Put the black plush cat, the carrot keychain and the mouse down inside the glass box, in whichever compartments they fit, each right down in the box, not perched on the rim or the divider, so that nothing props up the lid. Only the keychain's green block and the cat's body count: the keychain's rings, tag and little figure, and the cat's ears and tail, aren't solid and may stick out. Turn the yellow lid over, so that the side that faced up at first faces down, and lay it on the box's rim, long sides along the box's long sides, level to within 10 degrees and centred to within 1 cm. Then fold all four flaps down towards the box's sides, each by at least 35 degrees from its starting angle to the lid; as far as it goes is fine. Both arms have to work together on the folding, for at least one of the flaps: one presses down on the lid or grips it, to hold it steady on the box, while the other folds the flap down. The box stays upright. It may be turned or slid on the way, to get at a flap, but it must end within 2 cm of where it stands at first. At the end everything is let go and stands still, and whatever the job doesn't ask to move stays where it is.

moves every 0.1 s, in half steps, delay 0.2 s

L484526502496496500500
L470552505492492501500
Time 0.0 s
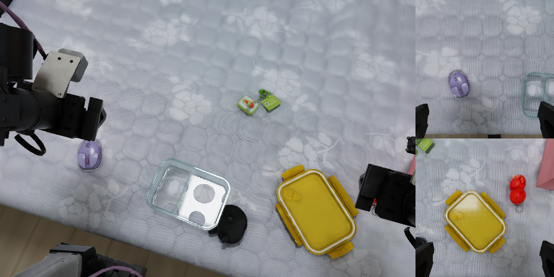C568 R576629283512587548596502473089 L443631318512589545596501473090

L462566506492490501500
L461566510494490500500
L463562514496488500500
L467558515496488500500
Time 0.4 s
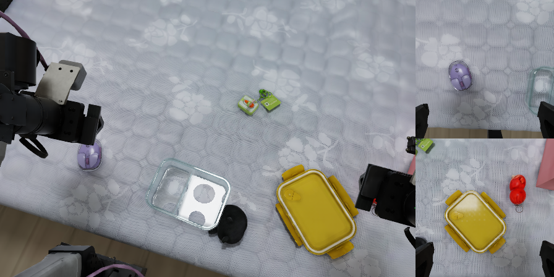C568 R576629283512587548596502473089 L439641318509592538598500478090

L468564516494486500500
L468570516490484502500
L466572517488482502500
L463574516488480502500
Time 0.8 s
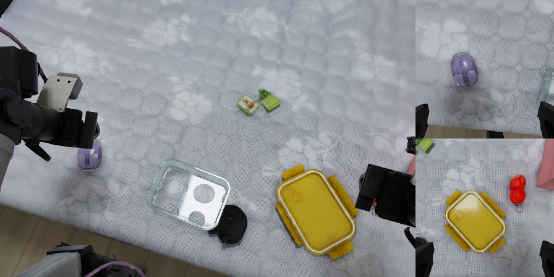C568 R576629283512587548596502473089 L434652318506594533599499485090

L463576514488478502500
L464574513488478502500
L469574514490480502500
L471570513493482503500
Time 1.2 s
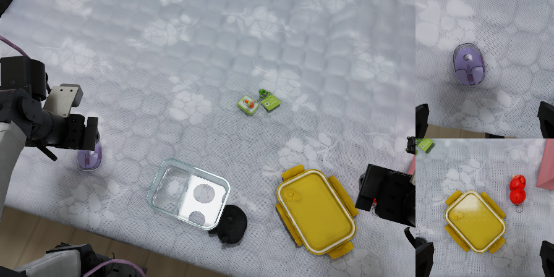C568 R576629283512587548596502473089 L429665319503597524600498493090

L475562512494484502500
L478552510494486502500
L485532510499490503500
L488528509499492503500
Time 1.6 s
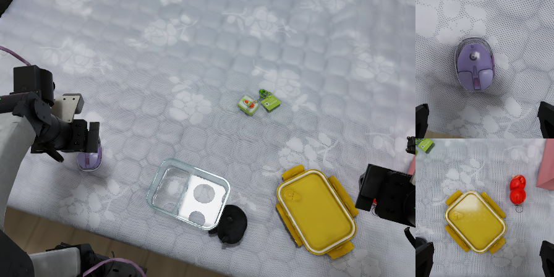C568 R576629283512587548596502473089 L426677320501598518600499500090

L491526505498492501500
L493528503498492501500
L494528500498494501500
L493524498498494501500
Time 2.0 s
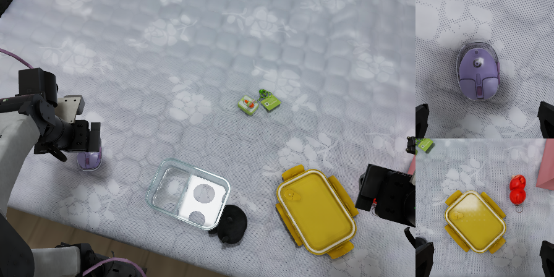C568 R576629283512587548596502473089 L425681321500598517600499503090

L494522500
L494522500498494501500
L496520500498494501500
L496516500
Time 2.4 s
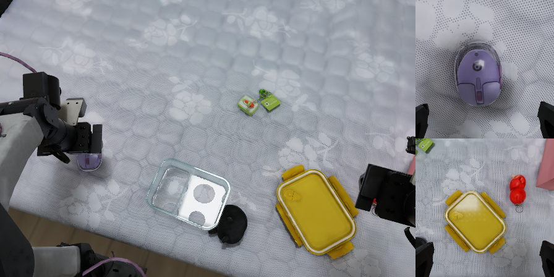C568 R576629283512587548596502473089 L425684321500599517600499503090

L496510500
L495506498
L496506495
L496506495
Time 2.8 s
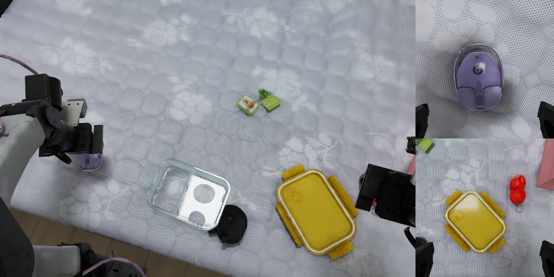C568 R576629283512587548596502473089 L424686322500598518600500504090

L496506495
L495506493
L495506493
L496506495
L496506495
L495506493
L496506495
L495506493
L494524496
L490542497496498500500
L489554498
L488554502
L490546508
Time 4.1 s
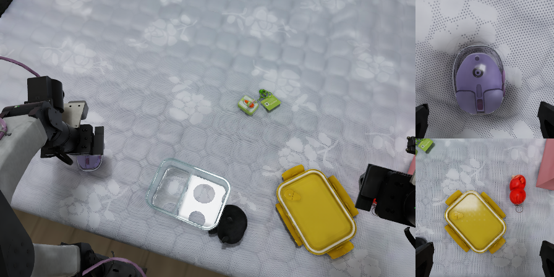C568 R576629283512587548596502473089 L424688322500598517600500504090

L493542511
L493542509
L495542508
L496530506
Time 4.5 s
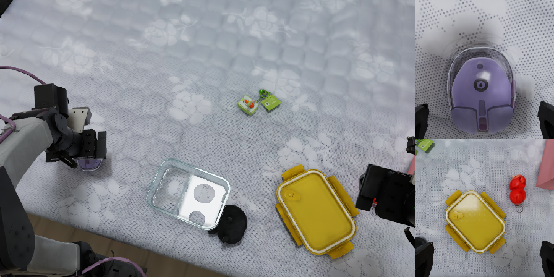C568 R576629283512587548596502473089 L423697322500599515600499505090

L495516504
L494506502501502502495
L496504500500502500495
L497506497498500501492
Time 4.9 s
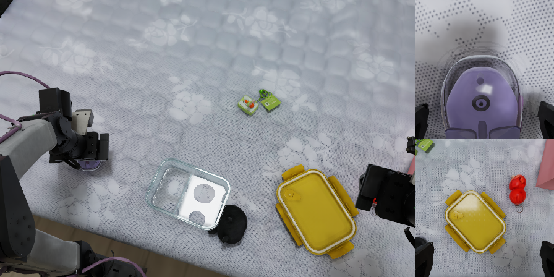C568 R576629283512587548596502473089 L423701323500599517600500505089

L498506494498500501492
L497506493496500500492
L497506493496500500492
L497504493496500500492
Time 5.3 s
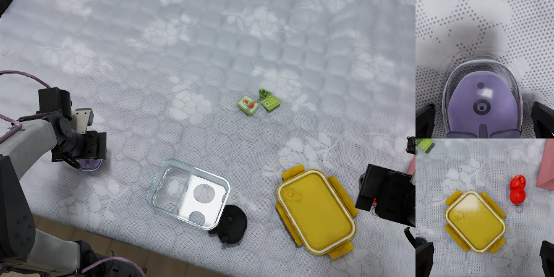C568 R576629283512587548596502473089 L423701324499598518600500505079

L497504493496500500492
L497504493496500500492
L497504493496500500492
L497504493496500500492
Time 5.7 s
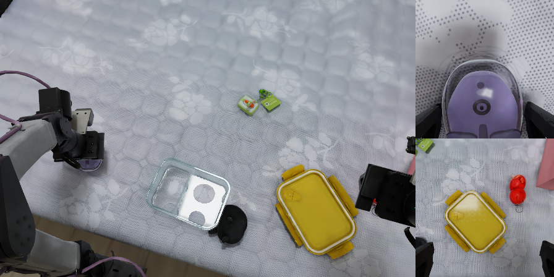C568 R576629283512587548596502473089 L423701323499598518600500504066

L497504493496498500492
L497504493496498500492
L498504494496498500495
L500504494496498500495
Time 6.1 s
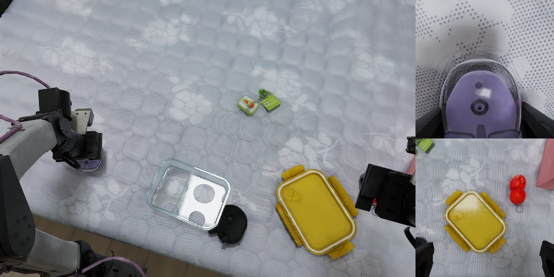C568 R576629283512587548596502473089 L423701323499598517600500504058

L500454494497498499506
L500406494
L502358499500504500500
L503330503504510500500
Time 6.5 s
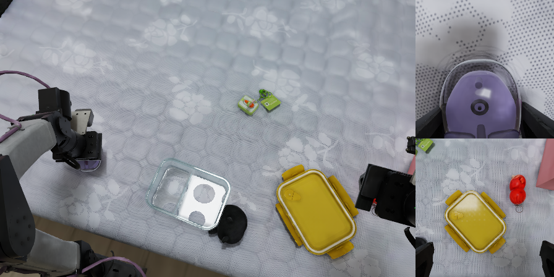C568 R576629283512587548596502473089 L423700322500599515600499504058

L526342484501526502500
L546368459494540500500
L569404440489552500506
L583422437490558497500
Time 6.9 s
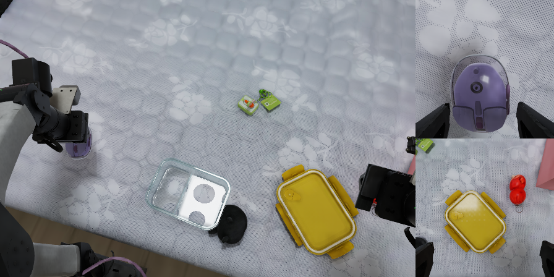C568 R576629283512587548596502473089 L423676326499598520600501499054

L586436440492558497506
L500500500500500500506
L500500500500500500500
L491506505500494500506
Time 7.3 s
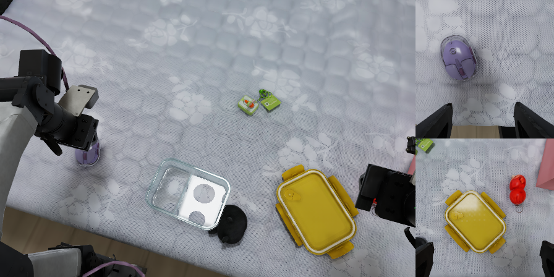C568 R576629283512587548596502473089 L432666319503599515597501475050

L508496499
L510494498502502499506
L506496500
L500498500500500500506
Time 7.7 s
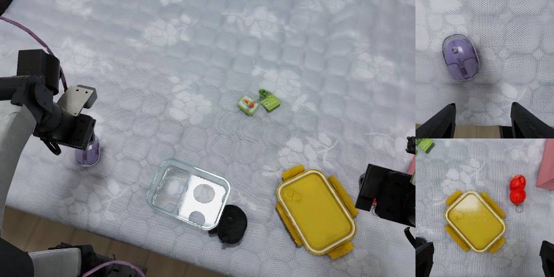C568 R576629283512587548596502473089 L431667319502599515597501475045

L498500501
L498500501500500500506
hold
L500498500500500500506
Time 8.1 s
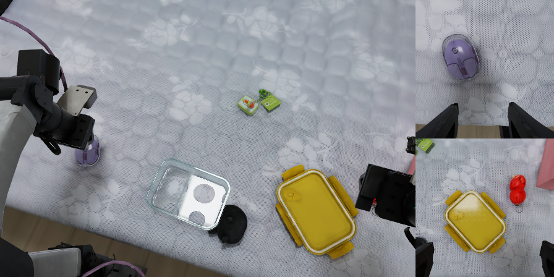C568 R576629283512587548596502473089 L431667319502599515597501475040

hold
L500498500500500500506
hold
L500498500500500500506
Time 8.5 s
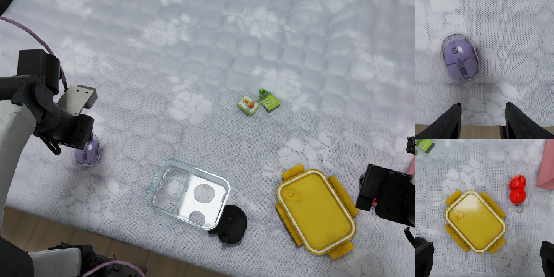C568 R576629283512587548596502473089 L431667319502599514597501475035

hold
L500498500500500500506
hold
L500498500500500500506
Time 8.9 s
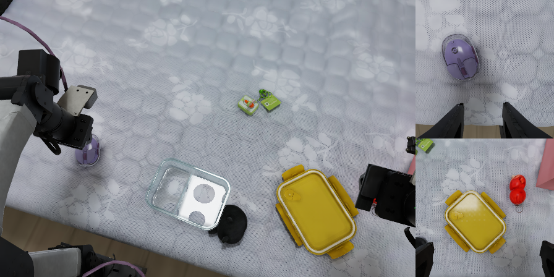C568 R576629283512587548596502473089 L431667319502599514597501475031

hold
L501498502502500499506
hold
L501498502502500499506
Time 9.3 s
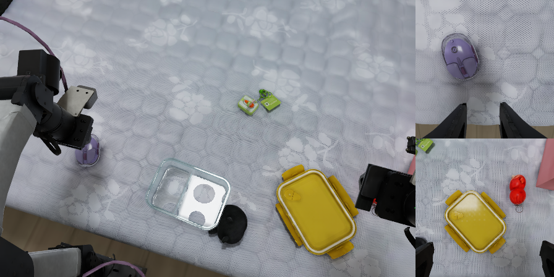C568 R576629283512587548596502473089 L431667319502599514597501475026

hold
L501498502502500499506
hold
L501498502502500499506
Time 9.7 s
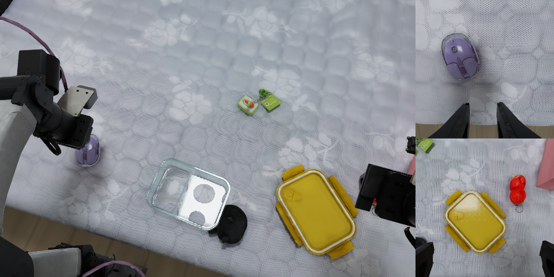C568 R576629283512587548596502473089 L431667319502599514597501475021

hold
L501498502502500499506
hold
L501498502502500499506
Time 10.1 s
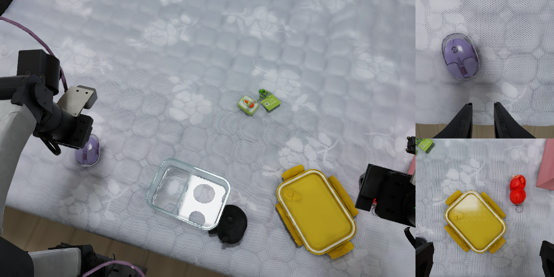C568 R576629283512587548596502473089 L431667319502599514597501475017

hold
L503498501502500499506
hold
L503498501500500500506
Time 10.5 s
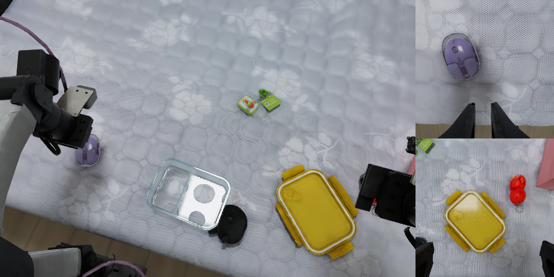C568 R576629283512587548596502473089 L431667319502599514597501475012

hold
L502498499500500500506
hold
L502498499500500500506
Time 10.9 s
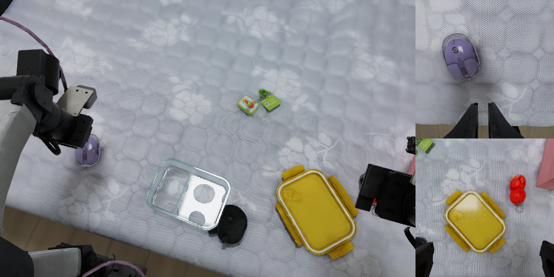C568 R576629283512587548596502473089 L431667319502599514597501475008

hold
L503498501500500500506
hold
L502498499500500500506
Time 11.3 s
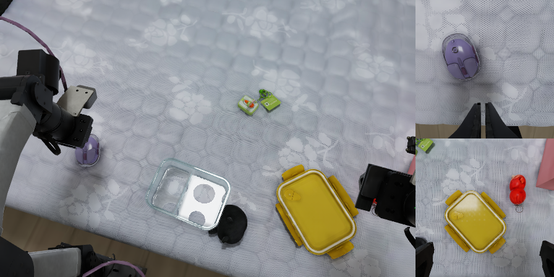C568 R576629283512587548596502473089 L431667319502599514597501475003

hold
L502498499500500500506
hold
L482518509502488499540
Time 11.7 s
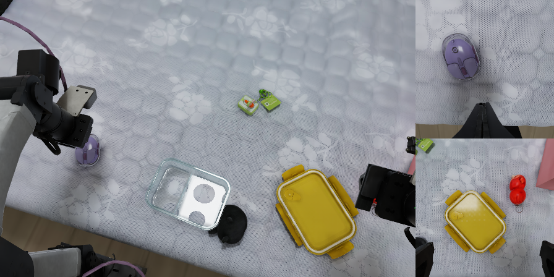C568 R576629283512587548596502473089 L431667319502599514597501475000

L462538519502476499540
L453548522501472497540
L456566519499468496540
L466572517499468496540
L474568516499468498522
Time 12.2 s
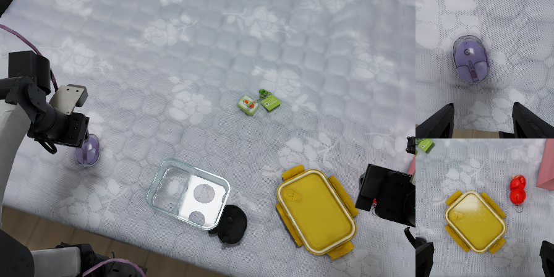C568 R576629283512587548596502473089 L426670321501599516599501484057

L482552515499474498507
L488544513502482499500
L492542507500486500500
L494544500498488501500
